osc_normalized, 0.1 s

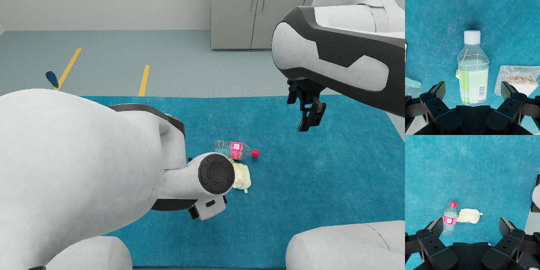R 339 -238 313, 2 0 -100, -100 -4 -2, 85. L 283 44 104, 44 20 -88, -40 92 1, 85. Camera -86 9 772, 63 -2 -77, -5 -100 -1

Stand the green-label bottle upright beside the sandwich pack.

[0.000, 0.000, 0.000, 0.000, 0.000, 0.000, -1.00, 0.020, 0.012, -0.040, -0.027, -0.017, -0.012, -1.00]
